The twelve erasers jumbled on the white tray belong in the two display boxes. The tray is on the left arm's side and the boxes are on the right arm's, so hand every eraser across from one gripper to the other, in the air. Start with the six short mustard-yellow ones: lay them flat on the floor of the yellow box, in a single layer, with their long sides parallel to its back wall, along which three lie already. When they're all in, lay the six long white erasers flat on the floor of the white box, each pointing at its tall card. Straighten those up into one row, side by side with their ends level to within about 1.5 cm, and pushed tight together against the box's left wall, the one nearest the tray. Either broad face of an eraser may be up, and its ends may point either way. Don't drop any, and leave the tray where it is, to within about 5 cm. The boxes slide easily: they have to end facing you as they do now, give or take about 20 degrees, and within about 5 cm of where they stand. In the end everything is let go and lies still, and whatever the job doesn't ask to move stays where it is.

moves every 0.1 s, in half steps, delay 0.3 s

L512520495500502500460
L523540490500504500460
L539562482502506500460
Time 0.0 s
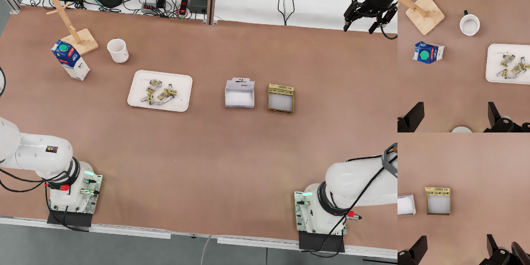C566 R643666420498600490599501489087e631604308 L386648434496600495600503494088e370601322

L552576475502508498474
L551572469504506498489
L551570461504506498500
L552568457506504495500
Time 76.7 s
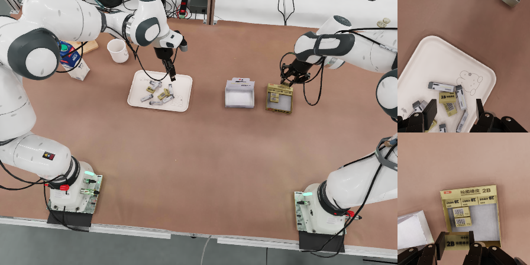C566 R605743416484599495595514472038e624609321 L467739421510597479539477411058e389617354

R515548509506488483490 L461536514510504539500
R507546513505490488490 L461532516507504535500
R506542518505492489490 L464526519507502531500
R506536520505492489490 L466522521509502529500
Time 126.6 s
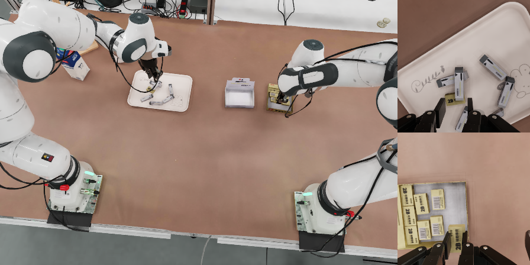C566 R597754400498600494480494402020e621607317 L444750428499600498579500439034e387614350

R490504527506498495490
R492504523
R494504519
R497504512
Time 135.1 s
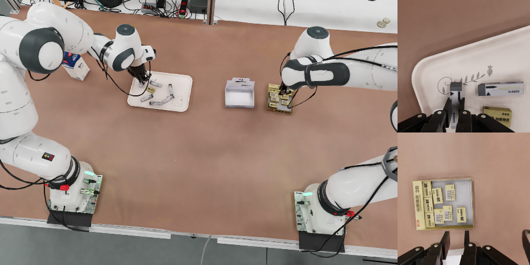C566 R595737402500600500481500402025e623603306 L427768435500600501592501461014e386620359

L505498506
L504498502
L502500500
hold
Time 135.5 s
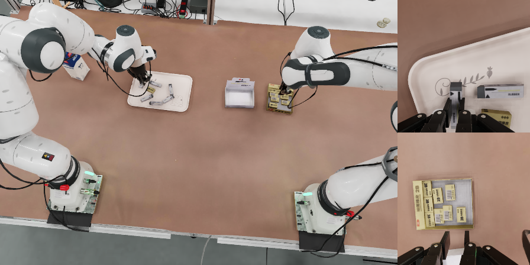C566 R595737402500600500481500402025e623603306 L428769435501600501593500462014e386621360

hold
hold
hold
hold
hold
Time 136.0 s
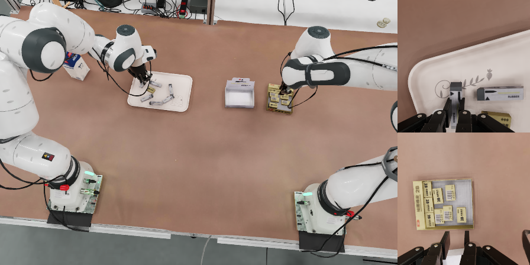C566 R595737403500600500481500402025e623603306 L428769436501600501593500462014e386621360

hold
hold
L498498498500500500514
L498498498500500500512
L498498498500500500512
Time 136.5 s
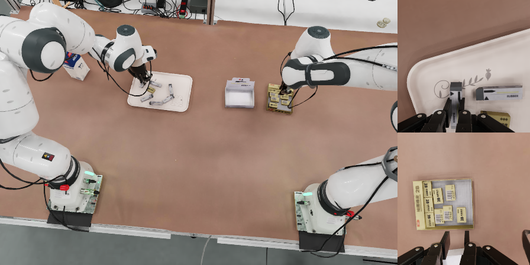C566 R595737403500600500481500402025e623603306 L428769436501600501592500462014e386621360

L498498498500500500505
hold
hold
hold
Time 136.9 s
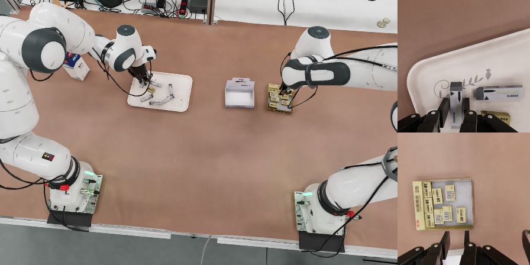C566 R595737402500600500481500402025e623603306 L428769436501600501592500462026e386621360

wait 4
L498480498
L498462498
L498456498500512500500
L498454498500524500500
L498458498500536500500
L496466496500544500500
L495470494500548502500
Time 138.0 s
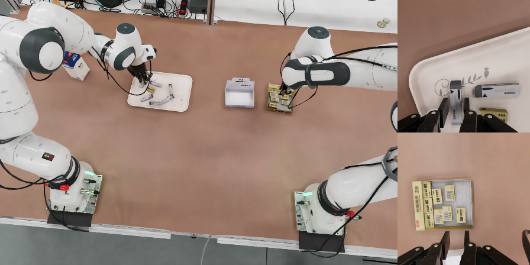C566 R595738402500600500481500402025e623603306 L429766436501600501590499457026e386619359

L495474494500548502500
L495474492502550502510
L493472493502550502510
L491472493502552504510
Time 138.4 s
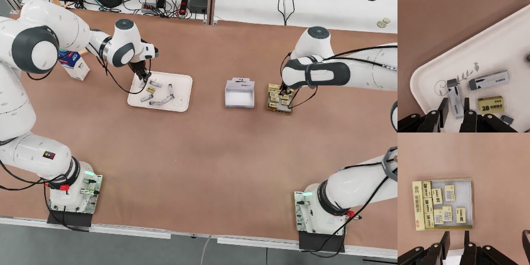C566 R595738402500600500481500402025e623603306 L429762435501600499578499437026e384618357

L489472491502552504500
L491472489504552504500
L491474489504552504500
L489476487505552506500
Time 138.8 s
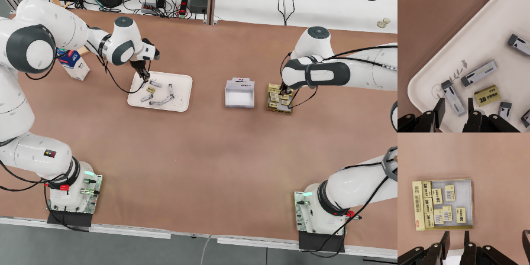C566 R595737402500600500481500402025e623603306 L431759435502600498558498419036e382617356

L488476483505554506500
L488478483505554506500
L488480483507554505500
L488482483507554505500
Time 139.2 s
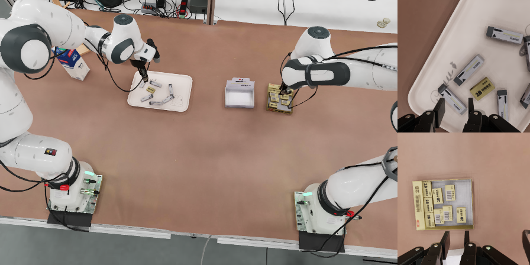C566 R595737402500600500481500402025e623603306 L432757434503600498538497408036e381616356

L486484481507554507500
L488486481507554507500
L488486481507552507500
L490486481507552505500
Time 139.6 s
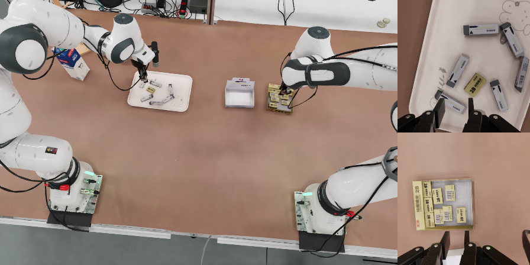C566 R595738402500600500481500402025e623603306 L434755432503600498512497401036e379615354

L488488483507554505500
L486488483507552505500
L486488483507550507500
L487488485507544507500
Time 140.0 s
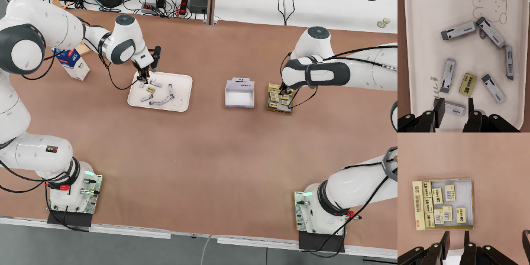C566 R595738402500600500481500402025e623603306 L436754429503600498481498402036e379614354

L487488487507540507500
L483490492507526505500
L480490496507516505500
L478492498507508505500
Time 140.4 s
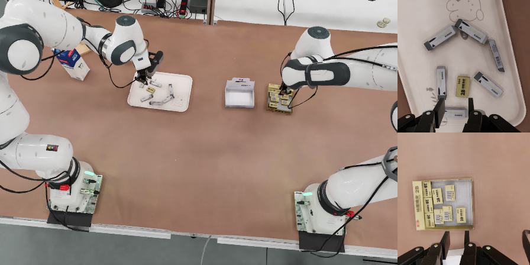C566 R595738402500600500481500402025e623603306 L438754427502600498459499409036e378614353

L478492500507506505500
L480492498507504507500
L480492498507502507500
L484492497505500506500
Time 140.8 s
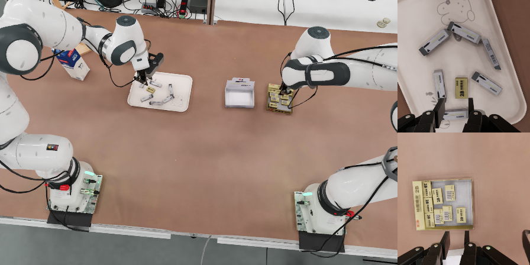C566 R595738402500600500481500402025e623603306 L438753427502600497454499411036e378613353

L488492499
L494496501
hold
hold
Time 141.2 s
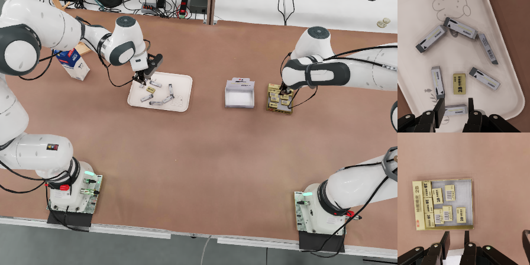C566 R595738402500600500481500402025e623603306 L435752427500600499452499412036e377613352

L504504500
L504504502
L504502502
L504502502
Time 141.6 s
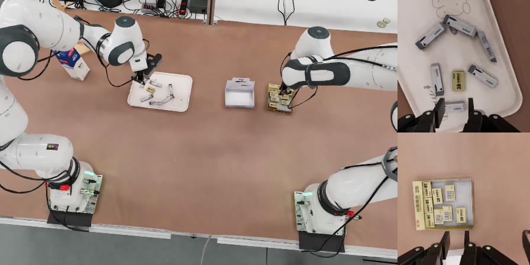C566 R595738402500600500481500402025e623603306 L435752427499600500453500412036e377612351

L504502502
L504502502
L502502502
L502502502
L512528499
L520548498500502500500
L526564496
L528562497
L520562502
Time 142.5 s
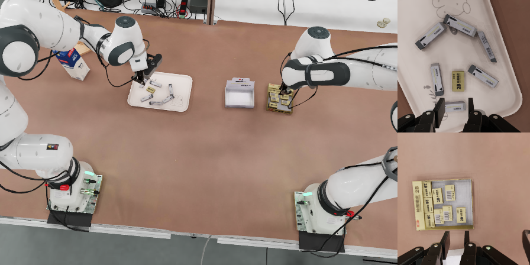C566 R595738402500600500481500402025e623603306 L435753426498600500453499412036e377613352

L513554509
L509544513
L509538515
L509534515
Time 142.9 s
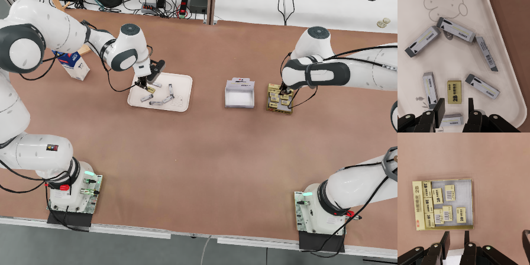C566 R595738402500600500481500402025e623603306 L437760424498600499453499412036e378615356

L510532517
L512526517
L509528515
L509528513
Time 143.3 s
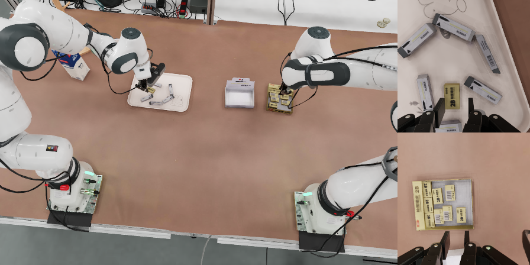C566 R595738402500600500481500402025e623603306 L437764424498600499453499412036e379617358

L509528513
L509524513
L509520513
L509516515
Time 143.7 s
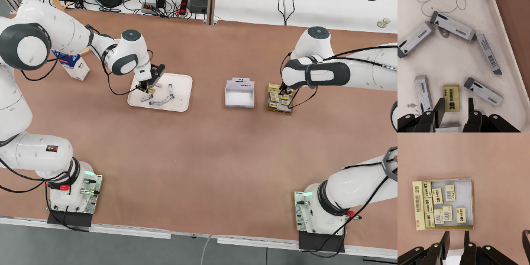C566 R595738402500600500481500402025e623603306 L437766424498600499453499412036e379618359

L509514515
L509514513
L507512509
L505508506
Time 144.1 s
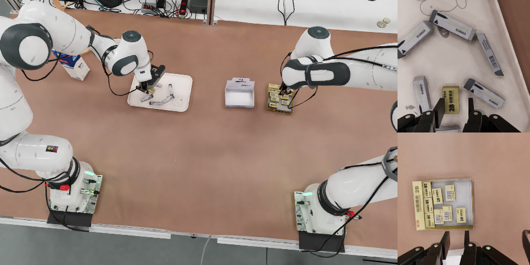C566 R595738402500600500481500402025e623603306 L437767424499600500453499412036e380619360

hold
hold
L498496500
L498494498
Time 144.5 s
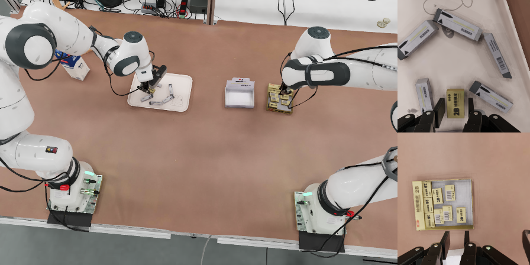C566 R595738402500600500481500402025e623603306 L438769426499600500453499412036e380620362

L498494498
L498496498
L498496498
L498496498
L498496498
L498496498
L498496498502500500464
L498496498500500500464
L496496496500500500465
L496496496500500500479
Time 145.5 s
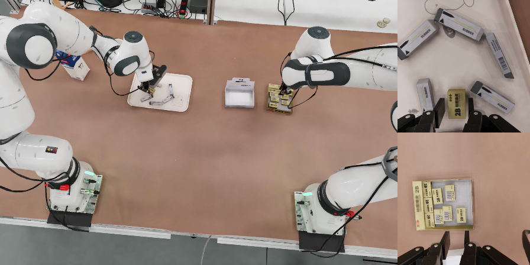C566 R595738402500600500481500402025e623603306 L438769426499600500453500412035e380621362

L496496496500500500480
L496496496500500500481
L496496496500500500481
L496496496
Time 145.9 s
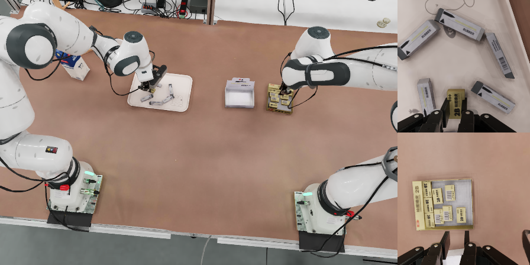C566 R595738402500600500481500402025e623603306 L438769426499600500453500412020e380620362

L496498496
L495498494
L495500494
R488494505501498506533 L498480496
R479488510501494512533 L500460498
R459480518502488522531 L504436498489496493490
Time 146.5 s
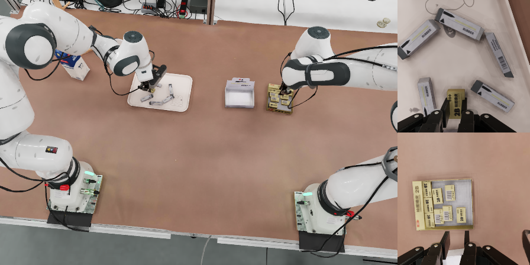C566 R595738402500600500481500402025e623603306 L438769426499600500453500412020e380620361

R446472523503484530517 L503422494479492488490
R433462532505480536500 L509410493468488481490
R423454537508478539500 L516404501462484475490
R417450542510476541500 L535402509459482472490
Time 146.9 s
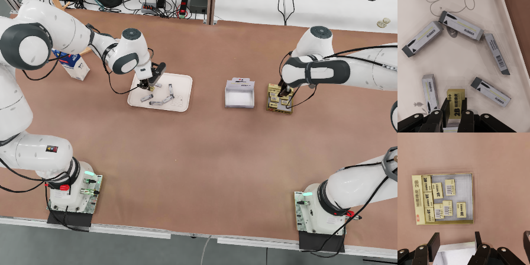C566 R591737404491600501483499401058e623603306 L438762425501600498455498411020e378617358

R413450542512476543500 L551404513457482468490
R412452542514476543500 L570408516457480466490
R411456540514476543500 L582412519455480464490
R409458540514476543500 L595420523454480462490
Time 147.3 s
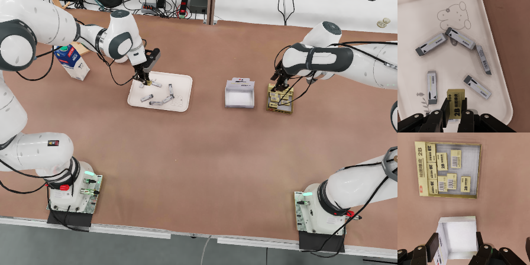C566 R581730408471596504492502400058e623603306 L437748424511597481465486408020e373614355

R408460543516476543500 L603428527454480458490
R406460547518476543500 L609438532454476456490
R406462549520478542500 L612442536452474456490
R406460551520478542500 L614444538452472458490
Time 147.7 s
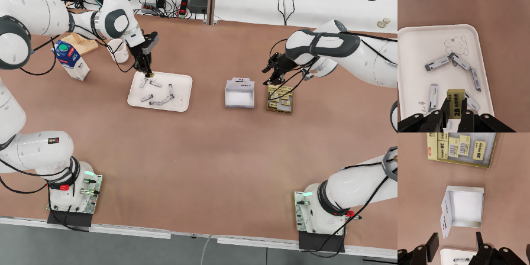C566 R570724413451587508501510400058e622604307 L445735425525590465473472408020e370616357

R406460551522480544500 L616442542452472458490
R406458553524480544500 L616440542452470458490
R409458555526482544500 L614438542454470456490
R411456556528484544500 L612436542456468456490
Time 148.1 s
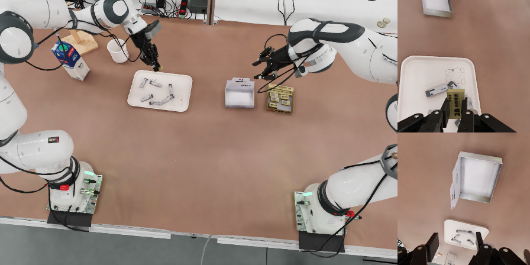C566 R557718417433574511506521402058e621605310 L457727427543577454479458411020e368621364

R413454558530486543500 L608436542456468456490
R413454558532488543500 L604434543458468454490
R413452558534490543500 L603432545460466454490
R413452558534490543500 L603432547464464453490
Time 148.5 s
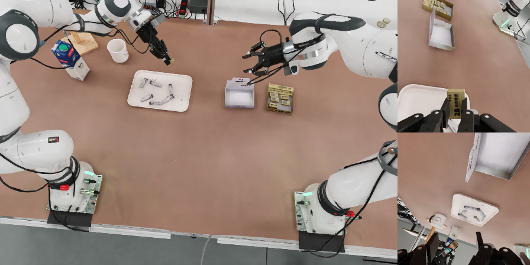C566 R546713422421559514507533406058e620606315 L469720429559562449484447417020e367627370

R413452560534492543500 L601434551468462453490
R415450562536494543500 L599434551470462453490
R419454562536496539500 L591440548474462454490
R438464552529498529500 L568456538480470462490
